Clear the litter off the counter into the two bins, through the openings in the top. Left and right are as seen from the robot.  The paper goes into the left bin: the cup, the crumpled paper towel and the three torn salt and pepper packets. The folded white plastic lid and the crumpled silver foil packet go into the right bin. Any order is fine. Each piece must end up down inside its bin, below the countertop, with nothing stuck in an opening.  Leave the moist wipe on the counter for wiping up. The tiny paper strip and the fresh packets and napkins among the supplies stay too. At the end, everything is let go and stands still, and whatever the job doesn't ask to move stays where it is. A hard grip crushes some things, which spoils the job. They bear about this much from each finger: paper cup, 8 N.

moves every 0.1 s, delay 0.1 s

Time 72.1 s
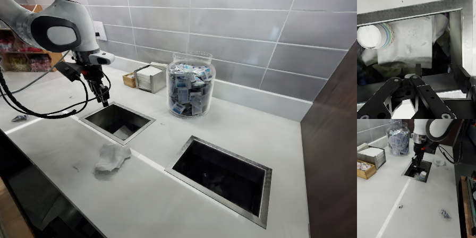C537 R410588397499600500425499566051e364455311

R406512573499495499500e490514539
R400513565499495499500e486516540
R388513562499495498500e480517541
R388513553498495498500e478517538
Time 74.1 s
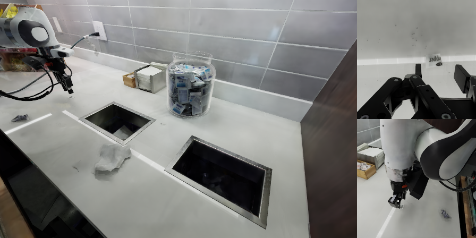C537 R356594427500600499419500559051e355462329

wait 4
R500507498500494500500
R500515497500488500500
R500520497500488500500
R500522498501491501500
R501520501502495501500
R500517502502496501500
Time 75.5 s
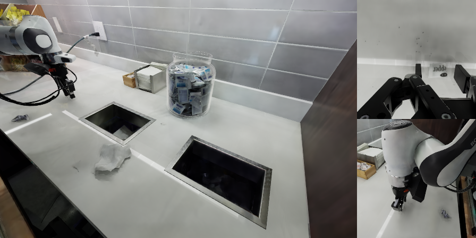C537 R356600426500600497415502552051e356464332

R500505503503498501500
R500505503503498501500
R500505503503498501500
R500504502
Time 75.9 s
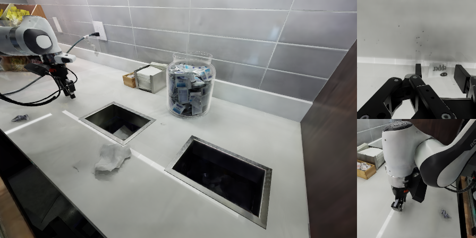C537 R356601426500600498414501551051e356464332

R500503501501499500460
R500501500500499500460
R500500500500500500460
R501500499500500500463
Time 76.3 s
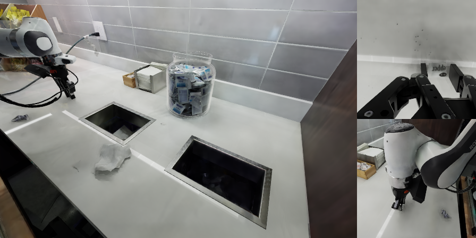C537 R356601427500600500413500550032e356464332

R501501498499500500473
R501501498499500500473
R501501498499500500473
R501501498
R501501498
R501501498
R501501498
R501490498
R500479498
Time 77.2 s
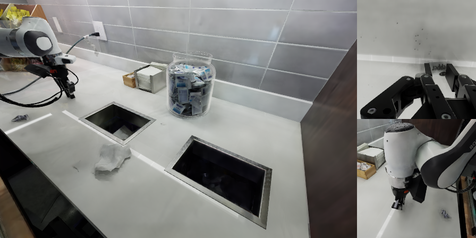C537 R356601427500600500413500550027e356464332

R506467494
R511456492
R508460493
R504470494
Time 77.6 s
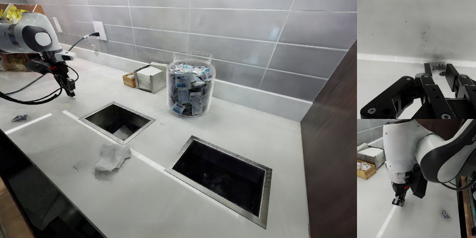C537 R359596426500600499413501550027e356462330

R499481494
R495489495
R495492496
R495492497
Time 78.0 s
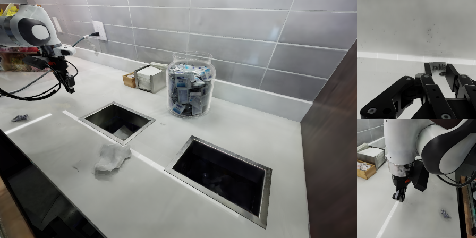C537 R361592425501600499413501550027e355460326

R495492498
R496493499
R497495499
R499498499
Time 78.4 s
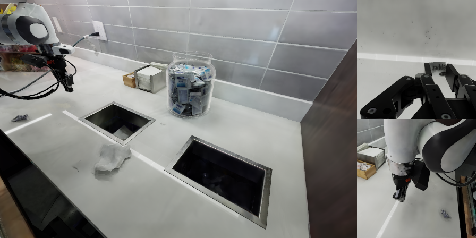C537 R359590425500600499413500550027e355459325

hold
hold
R501502501
R500501502
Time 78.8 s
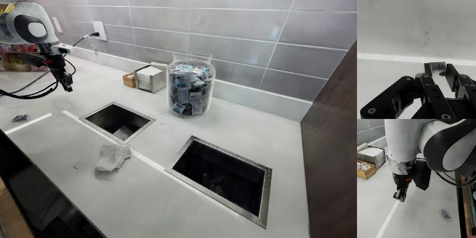C537 R359590424500600499413500550027e355459324

R500501502
R500501502
R500501502
R500501502
R500501502
R506495498
R513488494
R525488487500502500490
R534488479500504500490
R540491472500506500490
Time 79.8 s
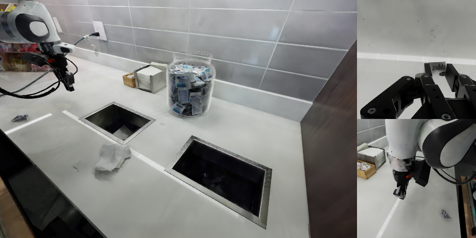C537 R363588423500600499414500551027e356458323

R533494474500505500490
R532497473500505500490
R532500473501505500490
R536502472501505499490
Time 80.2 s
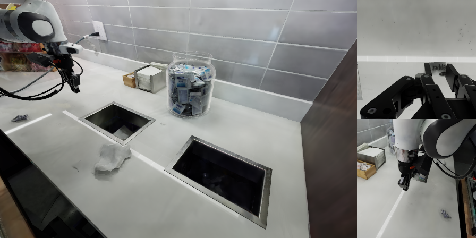C537 R375588416499600498417500556027e357456319

R531502477502504499490
R533502478502505499490
R534502478502505499490
R537503476503506499490
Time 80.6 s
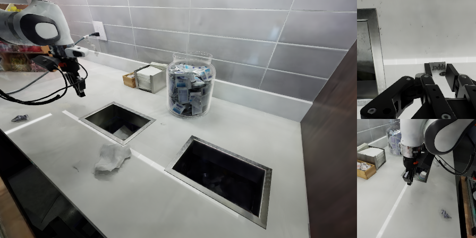C537 R386589408499600497420501560027e359456316

R531502480503504499490
R532502479503505499490
R533502479503505499490
R537503477503506499490
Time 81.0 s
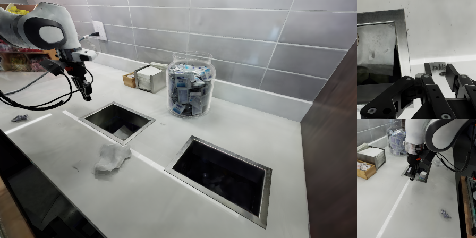C537 R395591402499600497423501563027e360455314

R531502481502504499490
R533503480502504499490
R534503480502505499490
R538504478503506499490
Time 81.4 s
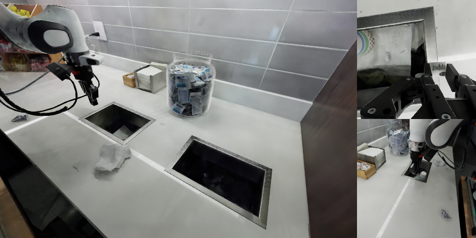C537 R405592396499600497426501567027e362455313

R532503482503505499490
R531510482503506499490
R531516483502507499490
R524516488502505499490
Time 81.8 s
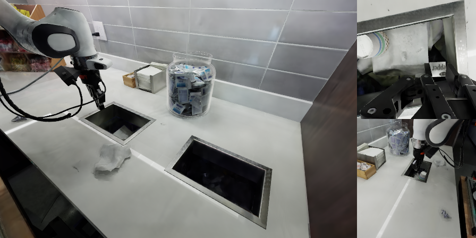C537 R416594388499600498431501572027e365455312

R518522492502505499490
R512526497502504499490
R507522501502503499533
R505517502501502499533
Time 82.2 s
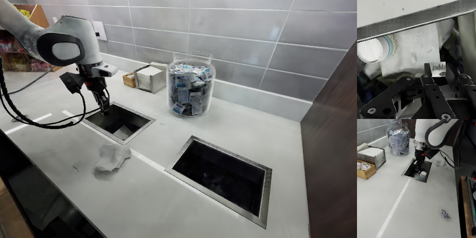C537 R419599385498600498434500575027e367456313

R505498503501501499533
R505480504502501498524
R494465503502504498514
R481455499501508499500
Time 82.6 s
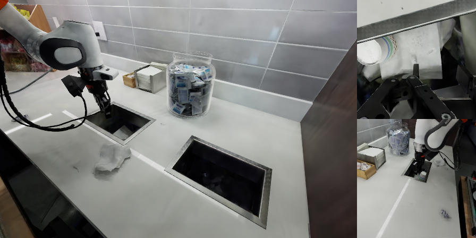C537 R420600386498600499434500575058e368457314

R479462497500507499500
R482474496500505499500
R488487495500503499500
R493496494
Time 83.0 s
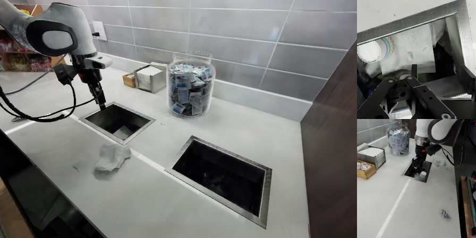C537 R416590387499600500437499578061e363454308

R496499495
R497499497
R498498498
R499497499
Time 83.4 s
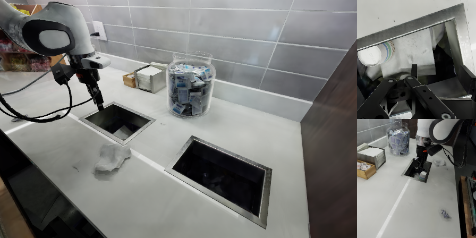C537 R415590386498600500439499579061e362453307

R501497498
R502498498
R502499498
hold
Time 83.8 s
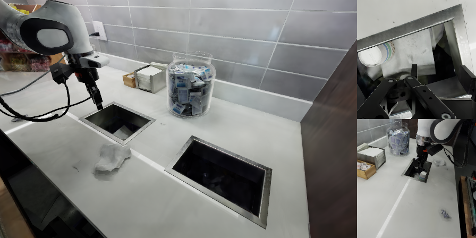C537 R414589386499600500439500579061e362453306

hold
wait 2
R496501502e500500501
R484502505500502500500e497500500
R466503510500504501500e492498499
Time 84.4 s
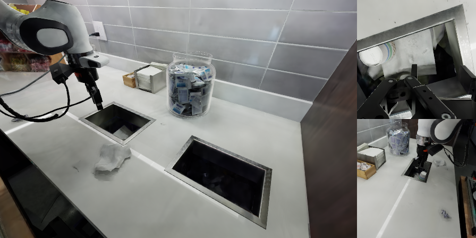C537 R414589385499600500439500579061e361453306

R444503514500505501500e487497497
R425503515501507501500e482496493
R409503512501509501500e478495489
R400504507502510501500e476494484
